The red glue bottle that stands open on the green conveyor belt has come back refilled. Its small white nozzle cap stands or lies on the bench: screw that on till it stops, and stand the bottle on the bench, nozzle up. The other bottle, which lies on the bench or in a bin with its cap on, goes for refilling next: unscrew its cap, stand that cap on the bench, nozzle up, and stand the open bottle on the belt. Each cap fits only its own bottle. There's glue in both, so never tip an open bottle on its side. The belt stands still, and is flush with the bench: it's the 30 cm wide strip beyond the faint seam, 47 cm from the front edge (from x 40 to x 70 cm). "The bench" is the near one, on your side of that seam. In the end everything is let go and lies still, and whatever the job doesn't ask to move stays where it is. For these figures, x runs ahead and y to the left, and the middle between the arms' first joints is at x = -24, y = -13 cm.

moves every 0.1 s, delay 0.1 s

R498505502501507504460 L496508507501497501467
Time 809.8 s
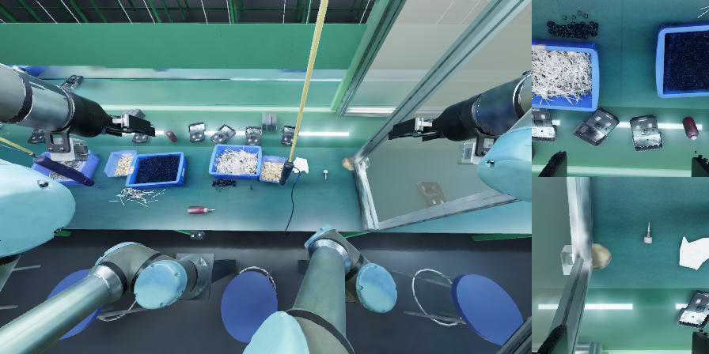C564 R595588324501589546400499503087 L412587326503587548400503501088

R496510503501514508460 L492516514502494501467
R491520507503527516460 L485530528504489503469
R489527509503534520461 L481538535505486503485
R486538512505544526476 L476549545506481505500
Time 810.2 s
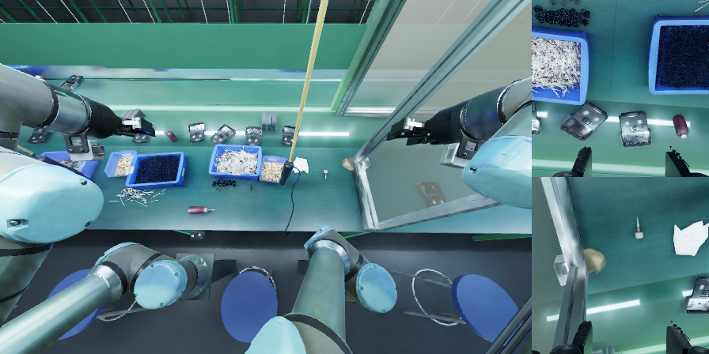C564 R594593326500588548404486525051 L409593333496586551400500492055

R485543512506547529487 L473553548507479505500
R483550513507551531500 L472557552507478505500
R483552513507550530500 L472556551507479505500
R482556513507550530500 L471557552507479505500
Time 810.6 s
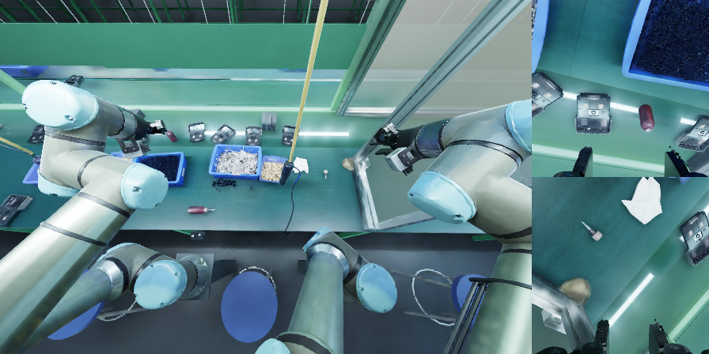C564 R588609330500584555445454570031 L399613350477580555406496467055

R482557512507550530500 L471557551508478506500
R482560511507550531500 L471557551508478505500
R482562510507550531500 L472557551507478505500
R483564509507550531500 L471557551507479505500
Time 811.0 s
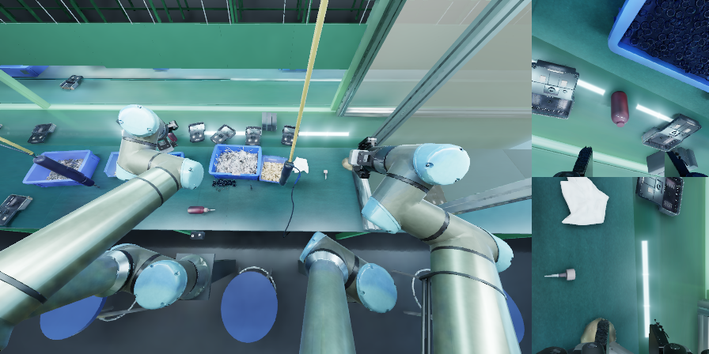C564 R582630335505579561517439578031 L389633369457573554419495442055

R484565509507550531500 L472557551507478505500
R487567510508550531500 L471556551508479505500
R489569510508550531500 L472555551508478505500
R493563509507544528500 L475550545507481505500
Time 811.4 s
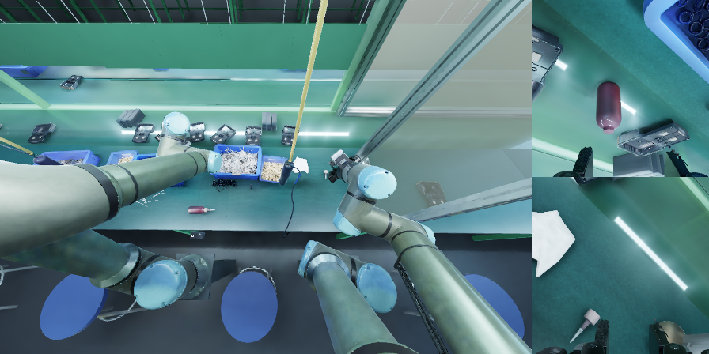C564 R577654338514577562579453540031 L378654388439565546438496422055

R496557509507538526500 L478544539506483504500
R500541507506527519500 L484532528504488503500
R500532505504520515500 L488524521503491502500
R500515502502509507500 L494512510501496501500
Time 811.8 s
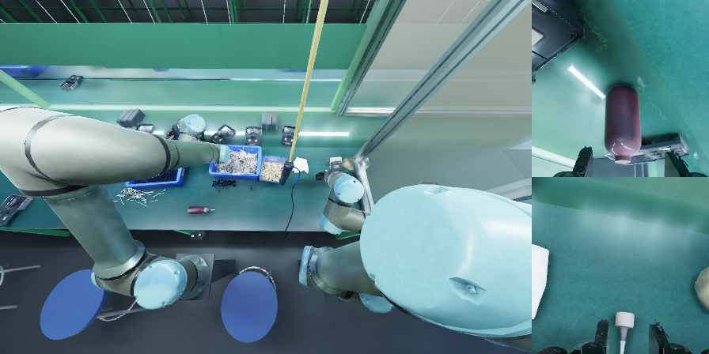C564 R576673341519577561598479496031 L371668401428558537454500411055

R500507501500504503500 L497506504
hold
hold
hold
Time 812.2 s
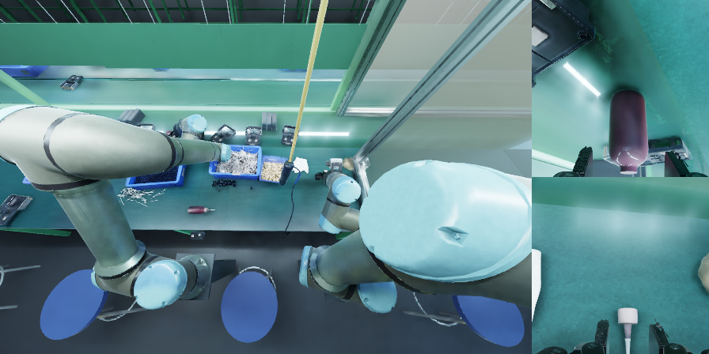C564 R576676342519577560598483490031 L370670403426558536456500410055

hold
R501504504 L498506501
R502509508 L497512501
R505516513 L490519504
R506519516 L485521506
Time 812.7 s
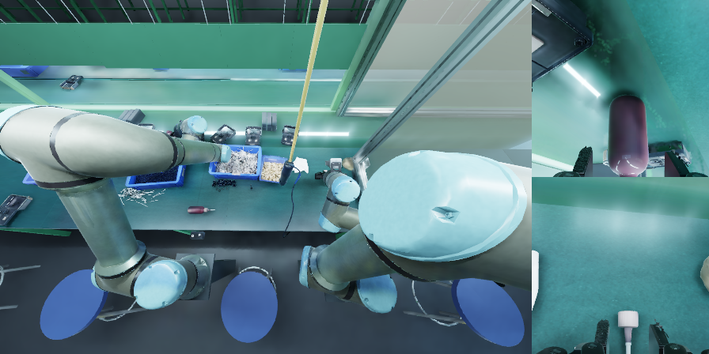C564 R577677344519577560598483490031 L369673403426558536456500410055

R506519516 L481520508
R505518514 L483517508
R504513510 L486511507
R503511508 L489509506
